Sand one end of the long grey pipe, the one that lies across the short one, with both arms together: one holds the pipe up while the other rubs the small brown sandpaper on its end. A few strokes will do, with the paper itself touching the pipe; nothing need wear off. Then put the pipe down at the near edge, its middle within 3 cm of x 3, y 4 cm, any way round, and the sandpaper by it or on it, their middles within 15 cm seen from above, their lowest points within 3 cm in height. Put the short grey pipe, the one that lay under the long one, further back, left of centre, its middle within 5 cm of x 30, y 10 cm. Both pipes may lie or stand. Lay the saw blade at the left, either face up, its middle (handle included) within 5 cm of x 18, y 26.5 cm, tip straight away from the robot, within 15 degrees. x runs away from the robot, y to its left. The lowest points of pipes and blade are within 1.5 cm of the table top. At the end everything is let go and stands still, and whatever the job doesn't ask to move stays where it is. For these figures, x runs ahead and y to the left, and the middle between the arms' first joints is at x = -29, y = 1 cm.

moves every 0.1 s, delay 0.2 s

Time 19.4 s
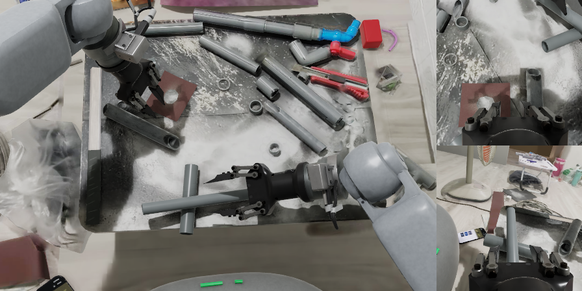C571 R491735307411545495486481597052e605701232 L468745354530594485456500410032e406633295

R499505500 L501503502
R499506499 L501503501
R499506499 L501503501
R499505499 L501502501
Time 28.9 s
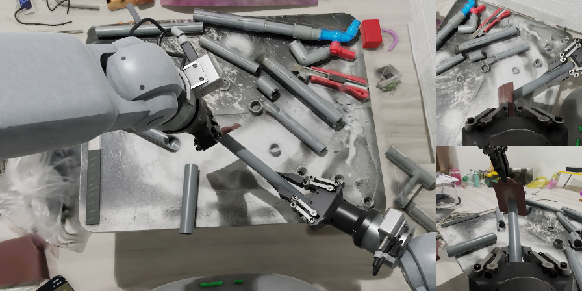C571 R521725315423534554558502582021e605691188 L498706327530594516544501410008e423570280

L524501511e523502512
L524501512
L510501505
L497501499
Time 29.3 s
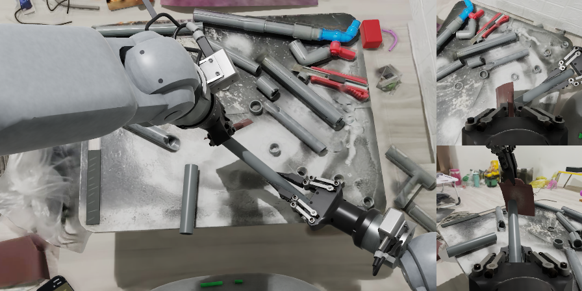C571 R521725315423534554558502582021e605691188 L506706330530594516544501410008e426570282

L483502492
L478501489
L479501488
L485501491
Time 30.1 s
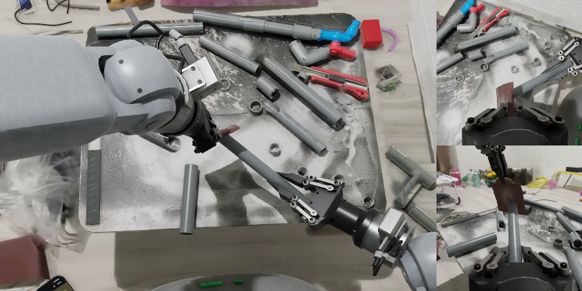C571 R521725315423534554558502582021e605691188 L498706326530594516544501410008e422569279

L506502502
L505502501e509499503
L504502501e508499503
L504501502
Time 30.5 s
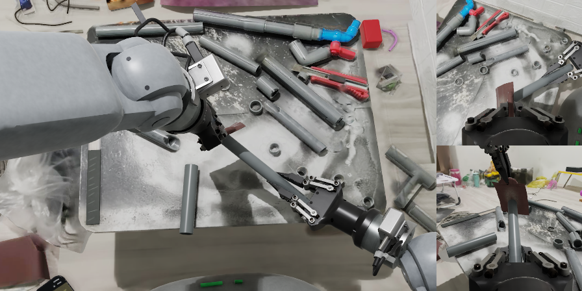C571 R521725315423534554558502582021e605691188 L501706327530594516544501410008e424569280

L504500503
L502501501
L500502499
L499502498
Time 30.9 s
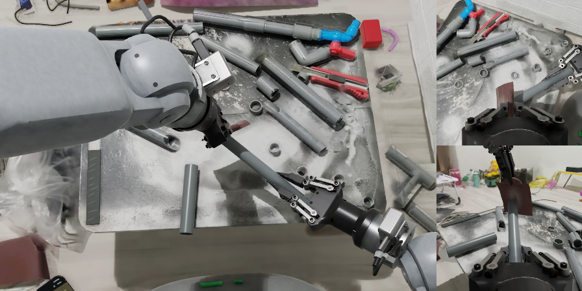C571 R521725315423534554558502582021e605691188 L502705329531594516544501410008e426569281

L499502498
L499502498
L499502498
L500502499
L500501499
hold
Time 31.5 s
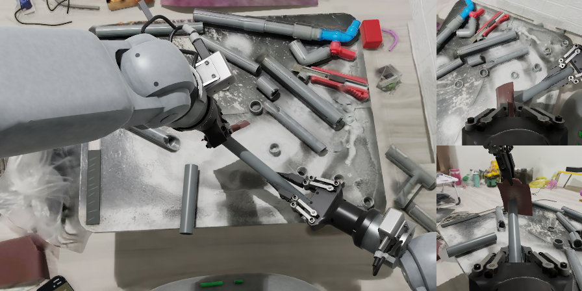C571 R521725315423534554558502582021e605691188 L502706328530594516544501410008e426569281

hold
hold
R515498497500501500490 L495503511500504500493
R529496494500503500490 L490507521500508500493
R526498496 L489506521500505500493
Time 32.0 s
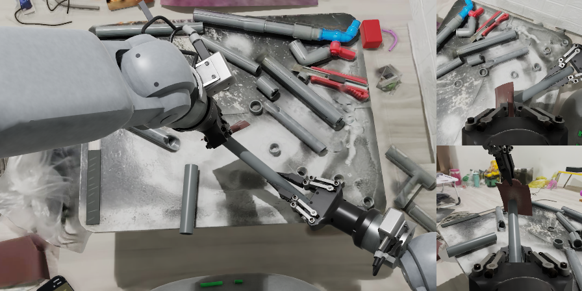C571 R522724314423533554558502582021e606690187 L502706328531594514541500409008e426570282

R526497496501502499490 L494514515500505500493
R531495494501503499490 L497525510501508500493
R538497493500504499490 L496534508500510500493e496529521
R524497496 L497521505500506500493e492522513
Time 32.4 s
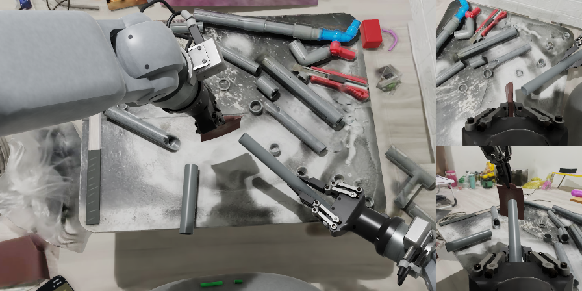C571 R532723312425533557561502579021e607686182 L500711334532594512533501406008e426574285

R511500500 L500521503500503499493
R502500500 L502528500501505500493
L500530496500504501493
L502525489e490524510
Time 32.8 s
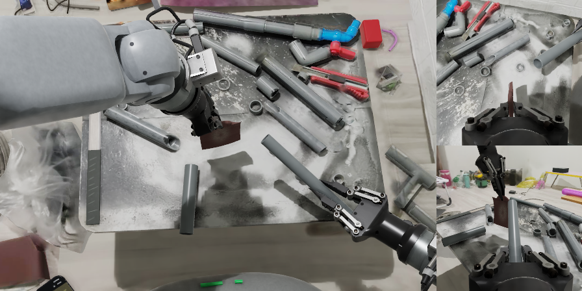C571 R539722311426533559563501578021e608682178 L499723335533594509523501403008e424583291

L504524483e485526508
L505523477
L505520475
L505517478
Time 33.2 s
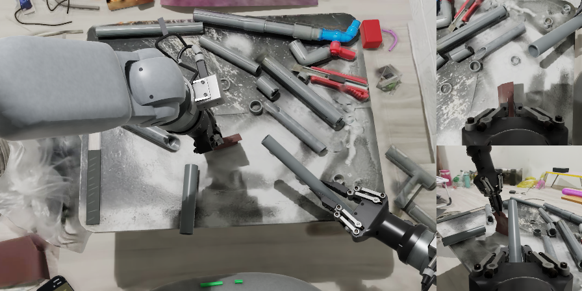C571 R540722311426533559563501578021e608682178 L500733330532594508522501402008e423592295

L505517476e494516504
L504511483e493514503
L503508487
L503506490
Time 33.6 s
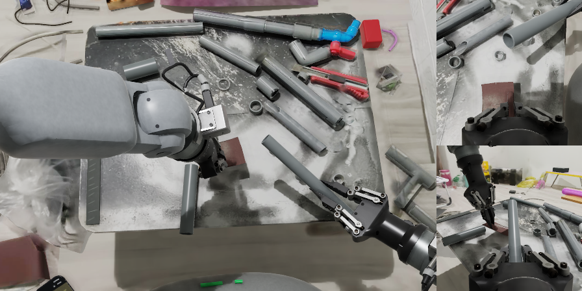C571 R540722311426533559563501578021e608682178 L502739322532594508522501402008e422596297

L502506488
L503505490
L503504492
L502503493
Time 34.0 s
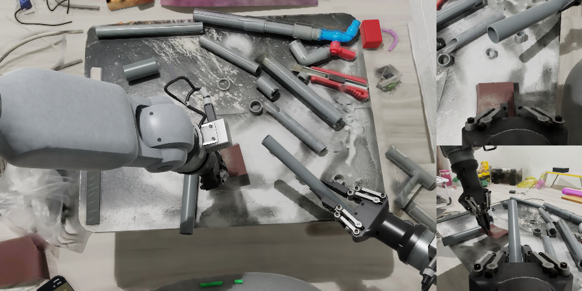C571 R540722311426533559563501578021e608682178 L502741318532594508522501402008e421599297

L502503494
L502503494
L502503494
L502502495e496505500
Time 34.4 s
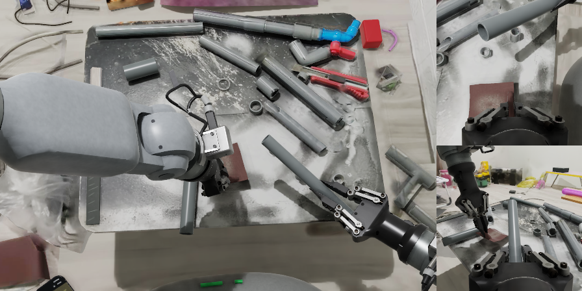C571 R540722311426533559563501578021e608682178 L503742316532594508522501402008e421600298

L502501497e496505500
hold
hold
hold
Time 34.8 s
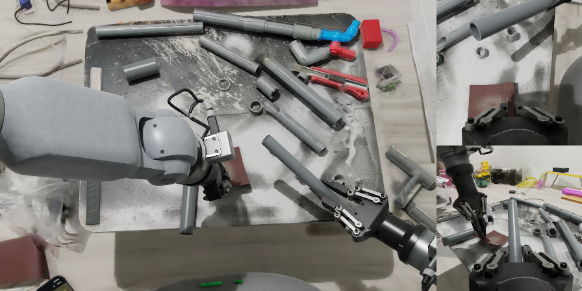C571 R540722311426533559563501578021e608682178 L504743315532594508522501402008e421601298

hold
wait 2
L499500500500500500525
L500500500500500500525
L500500500500500500520
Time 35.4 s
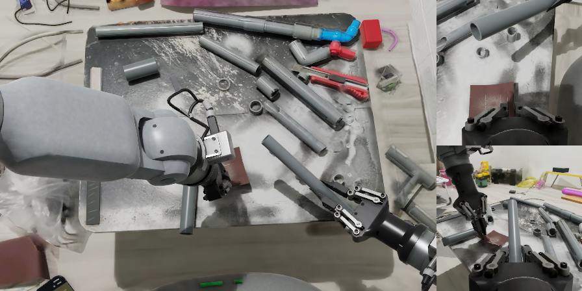C571 R540722311426533559563501578021e608682178 L503743315532594508522501402009e421601298

L500500500500500500506
hold
hold
hold
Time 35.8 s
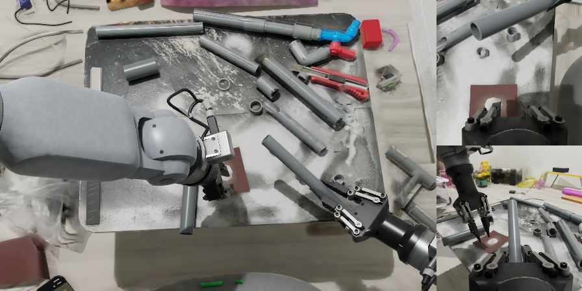C571 R540722311426533559563501578021e608682178 L503743315532594508522501402031e421601298

L500490500500503500500
L500480500500505500500
L500479502501511500500
L500486501502516501500
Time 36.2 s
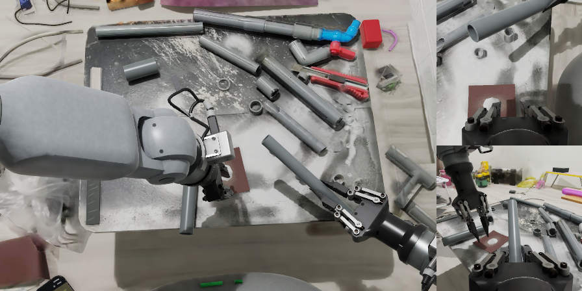C571 R540722311426533559563501578021e608682178 L503740315532594506518500402031e421599297

L498490502502518502500
L498490503502518502500
L494491503502518501505e498495497
L491493501502518501505e493498497
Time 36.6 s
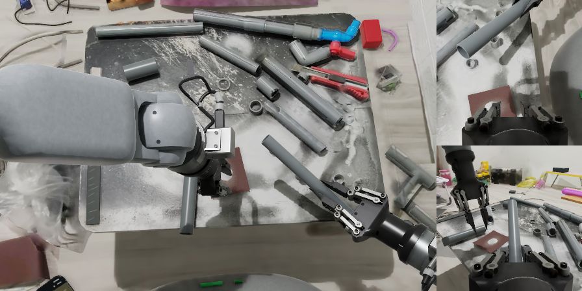C571 R540722311426533559563501578021e608682178 L503735314532595500493502400031e422593296

L492495500501517501505
L495496500502518502500
L495497502502518502500
L494498501502518501500e497504501
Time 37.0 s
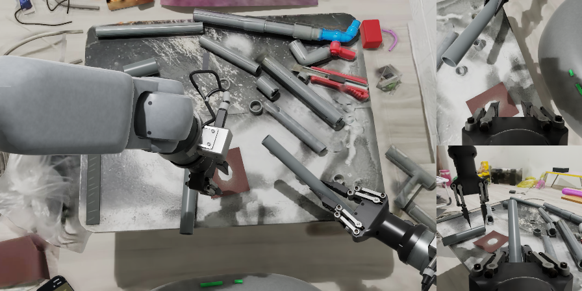C571 R540722311426533559563501578021e608682178 L500733313529596494466504406037e422592295

L492498501502518501500e493507501
L495498499501518501500
L495498499501518501505
L493498500502518502505e499503501
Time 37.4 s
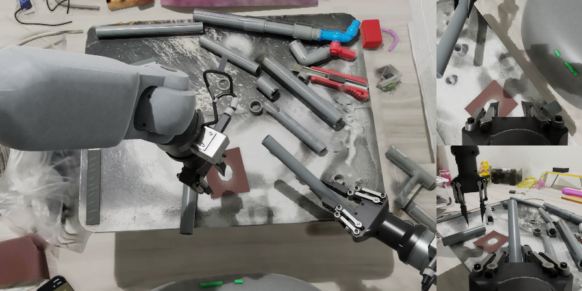C571 R540722311426533559563501578021e608682178 L497733312525596489445505417037e423591295

L490498500502518502505e494506501
L494498498501518501500
L492499498501518501500
L492500498501518501500e498504501
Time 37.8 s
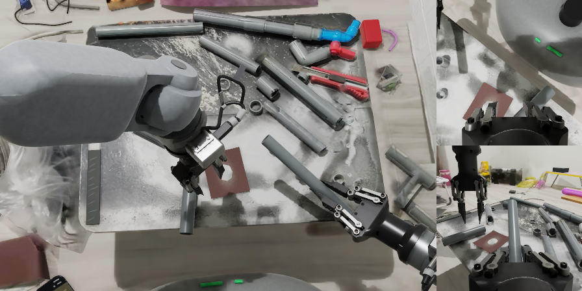C571 R540722311426533559563501578021e608682178 L494732311518597485423505437043e423592296

L491499499502518502500e495506501
L493499498501518501500
L494499497501518501505
L493501498501518502505
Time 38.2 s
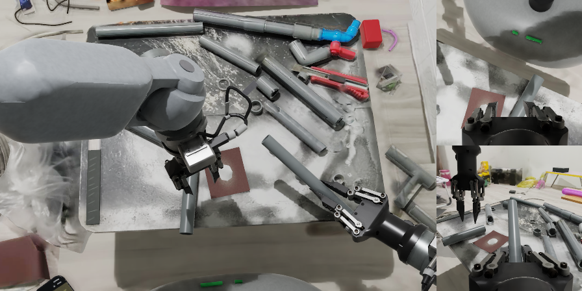C571 R540722311426533559563501578021e608682178 L490732310512598482408504460043e423593296

L493501499502519502505e497508502
L493500500502519502500e493511502
L496501497501518501500
L496501497501518501500
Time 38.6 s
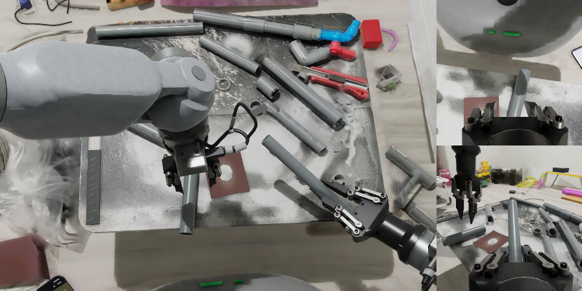C571 R540722311426533559563501578021e608682178 L487732310505598483401502483048e424594297

L496506497500512501500
L496509497500505500500e492515503
L495510498e488517502
L497508498500501500500
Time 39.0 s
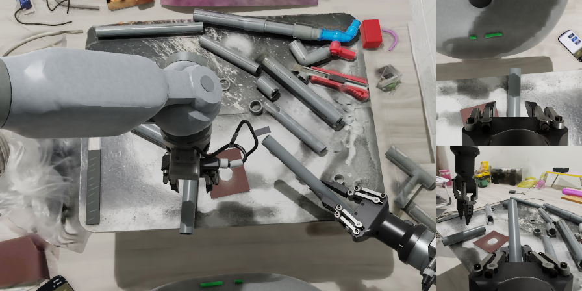C571 R540722311426533559563501578021e608682178 L485735309500599483400501504049e424597298

L498506499
L498505499
L497506499500501500500
L497506499e494511501
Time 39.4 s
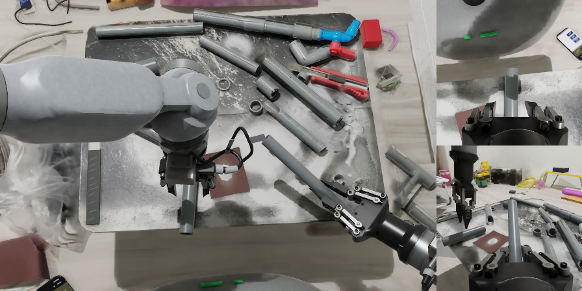C571 R540722311426533559563501578021e608682178 L484737309500599483400501505049e421601298

L497505499499501500500e493512501
L499502499
hold
hold
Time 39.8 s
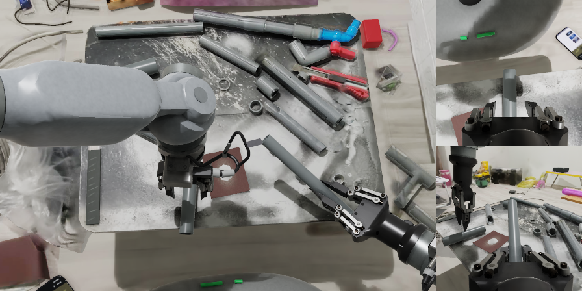C571 R540722311426533559563501578021e608682178 L483739308500598483400501506049e420604298

hold
L500506502
L500512503501501501500
L500517502
L501519502e500519504
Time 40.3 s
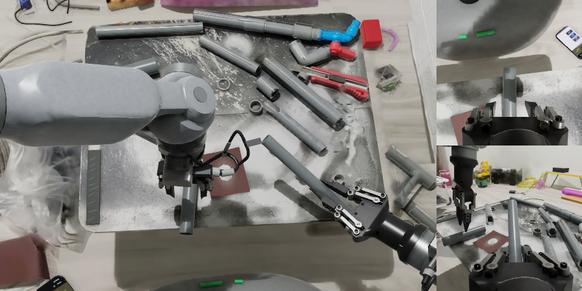C571 R540722311426533559563501578021e608682178 L483741309499599483400501507049e420606299

L500517502e497519503
L500513500
L500506501500500499460
L500502501500500499460
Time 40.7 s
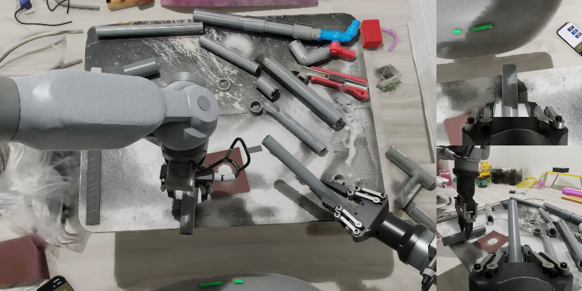C571 R540722311426533559563501578021e608682178 L483748309499599483400500507049e420611300

L500500501500500500461
L500500500500500500475
L500500500500500500475
L500500500500500500475
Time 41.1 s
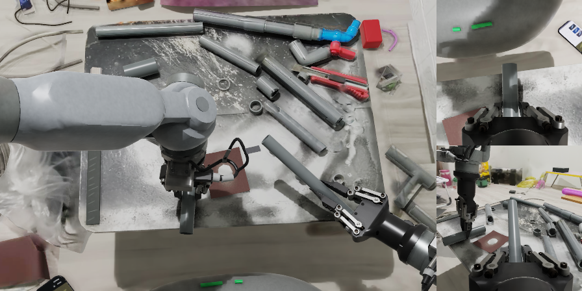C571 R540722311426533559563501578021e608682178 L483748310500599483400501507026e420612300

L500487500
L500475500
L501460502
L501453501e484480488
L501469501e487490492
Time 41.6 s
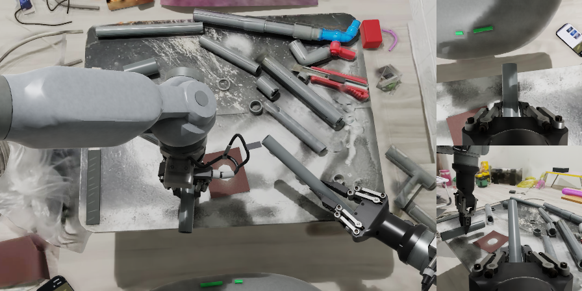C571 R540722311426533559563501578021e608682178 L483742309499599483400500507026e419608299

L502490500
L500500498
hold
hold
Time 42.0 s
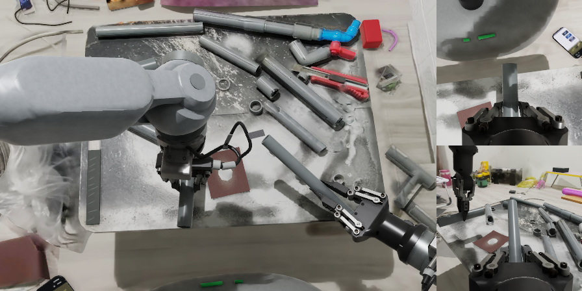C571 R540722311426533559563501578021e608682178 L483732310500599484400501507026e415604296

L499500504500496500490
L499500509500492500490
L497500518500486500490
L496501523500481500490
R495501500500498499490 L495501527500480501490
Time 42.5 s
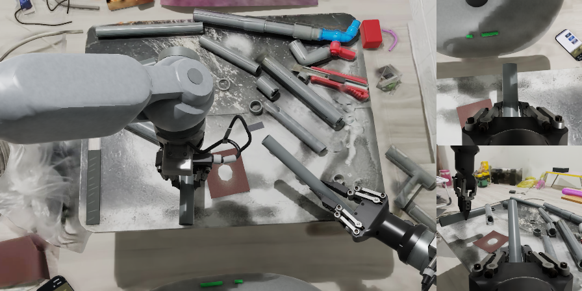C571 R540722311426533559563501578021e608682178 L483732312502599483400501497026e415604296

R489502499500496498490 L496501527500480501490
R479504497500493498490 L496501527501480500490e492513499
R472504495501491498490 L496501526501480500490e491514499
R468504494501490497490 L497501525500480500490
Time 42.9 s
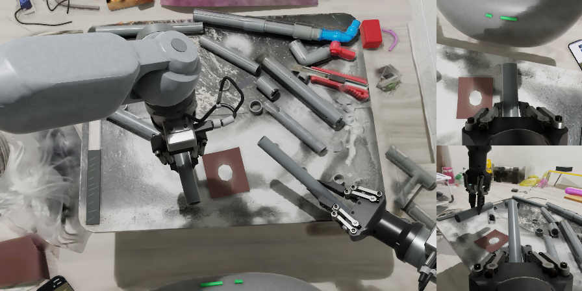C571 R537723311425535556560500580021e609682180 L482732321505599484404500472026e414606296

R467505493500490497490 L498500527500480500490
R466504493500489497490 L496500527501480500490
R466504493501489497490 L496501527501480500490
R467504494501489497490 L497501526500480500490e496513500
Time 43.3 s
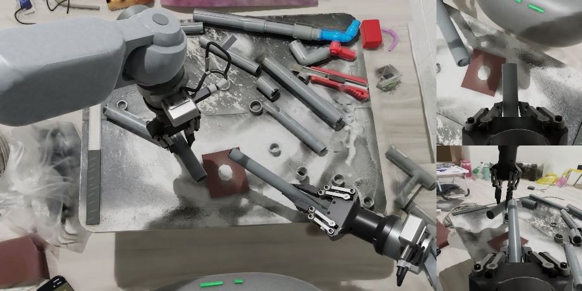C571 R524725309419538545548497588021e612686189 L480732332510599486418500443026e411611296

R467506493500489497490 L497501526500480500490e496514500
R467506494500490497490 L497500526500480499490
R467506493500490497490 L496500527501480500490
R468506493500489497490 L496500527501480500490
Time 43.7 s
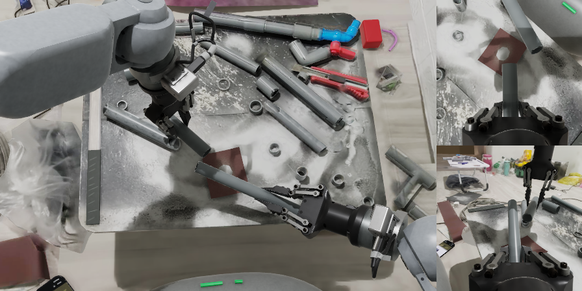C571 R512727307416542534534493594021e613690199 L479733341513599489437500423026e410614297

R470506494501489497490 L497500526500481500490
R474509495500491496490 L497500526500481500490
R476511494499492496490 L497500526501480500490e500513502
R481515495499495494490 L498501525501480500490e500515501
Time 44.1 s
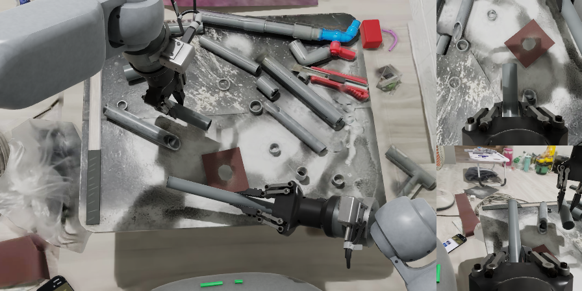C571 R502730305414546524522491597021e612694209 L478733350515599493457500410026e411617297

R486520497498499492490 L498502524500480499490
R491519497498500492490 L497503522500480500490
R494516498499500493490 L498503520500480500490
R496513499499500495490e493505502 L499512518500486500490
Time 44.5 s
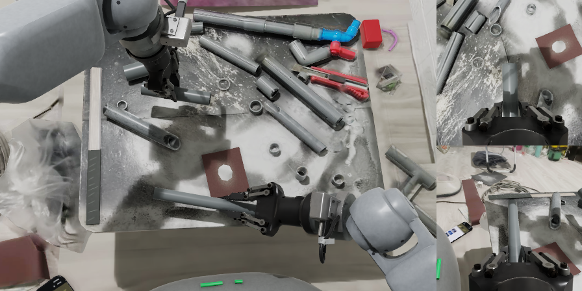C571 R496738304419556519516491598021e610697216 L476734360516599498489500401026e411622298

R496509498499500497490e493505500 L498518517501492500490
R497505499 L498518513500494500490
R498503499 L499514507500497500490
R498503500 L500513504
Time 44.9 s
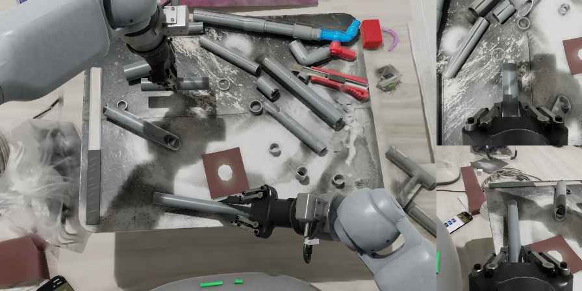C571 R496742304423561518516491598021e608699217 L475740365517599501503500400026e414627299

R498503500 L501512501
R498502500 L500510501e506499503
R498501500 L500508501e506497503
R497501499 L499504502
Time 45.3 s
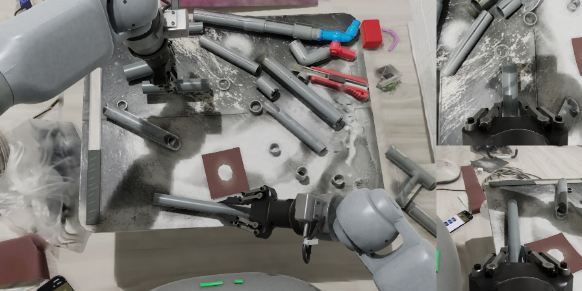C571 R496743304423561518516491598021e608699217 L476744366517599501504500400026e415629300

R497502499 L500503502
R498503499 L500504502
R499503500 L501506500
R499503500 L501507500
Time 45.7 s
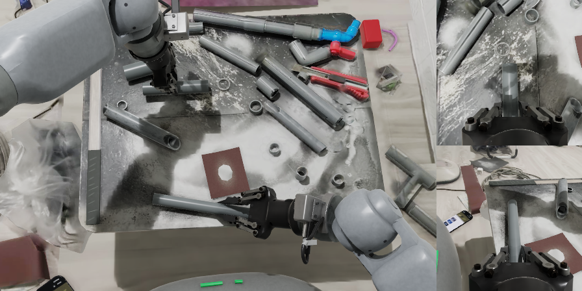C571 R496744304423561518516491598021e608699217 L475746366517599501504500400026e417629300

R499502500 L501505500
L500502501e504495502
Re496503497 Le504494502
Re496503497
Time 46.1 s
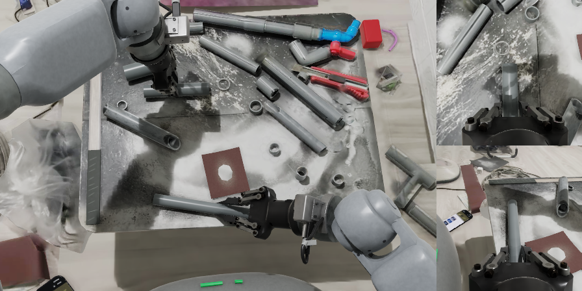C571 R496745304423561518516491598021e607699217 L476748366517599501504500400026e417630301

hold
hold
hold
R501500500500500499520 L500500501500500500519
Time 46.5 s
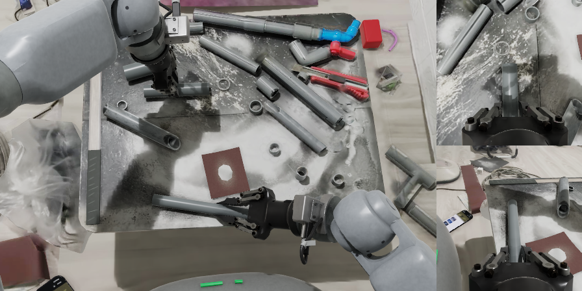C571 R495745304423560518516491598021e607700216 L476748366517599501504500400026e418629301

R500500499500500499520 L500500501500500500519
R499499499500500500517 L500500500500500500516
R499499500500500500505 L500500499500500500505
hold
hold
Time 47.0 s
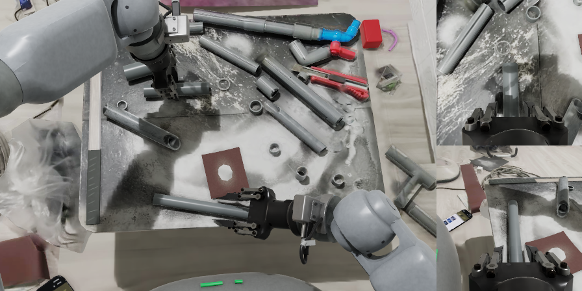C571 R495745304423561518516491598039e607700216 L475748366517599501504500400043e418629301

hold
R502486499 L498486500
R503471499501500501500 L497472499
R512457498502499505500 L493458498
R520454496502499509500 L489453493
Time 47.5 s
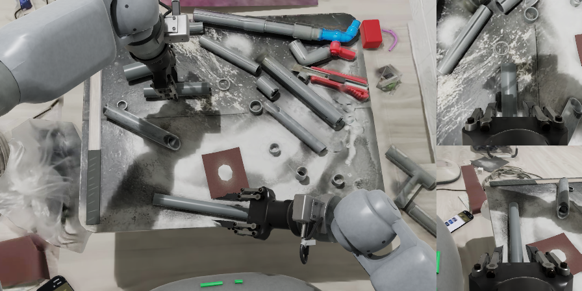C571 R495742303423561518516491598039e607699216 L475745366516599501504500400043e417627300

R527454497503500509500 L486452492
R527454497502500508500 L486452491
R517473500502500504500 L492472494
R508492503 L497491497
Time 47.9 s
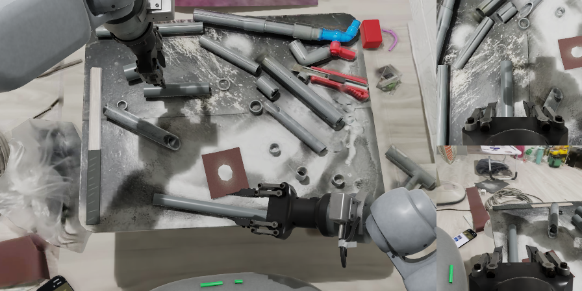C571 R502723301415550518516492598039e612694211 L470726364517599501504501400043e410616297

R502501500 L500503496
R502501501 L500502498
R502501501 L499502499
R502501501 L499502499
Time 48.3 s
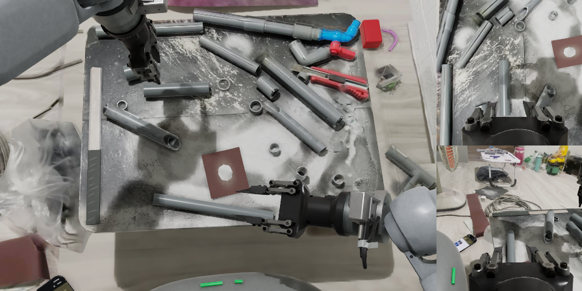C571 R504718301414547518516491598039e614692209 L469721363517599501504501400043e408612295

L499502499
hold
hold
hold
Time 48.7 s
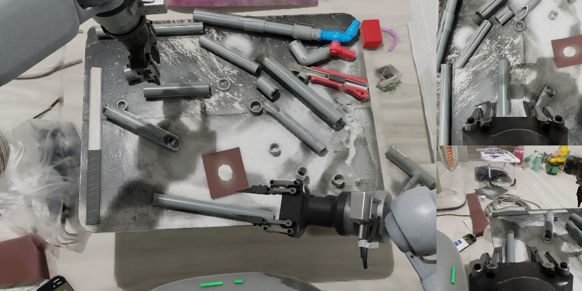C571 R505718301414548519516491598039e615692209 L469722363517599501504501400043e408612295

hold
hold
hold
hold
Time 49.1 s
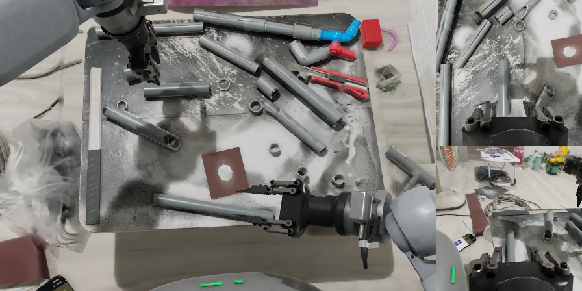C571 R505718301414548519516490598039e615692209 L469722363517599501504500400043e408612295

hold
hold
hold
hold
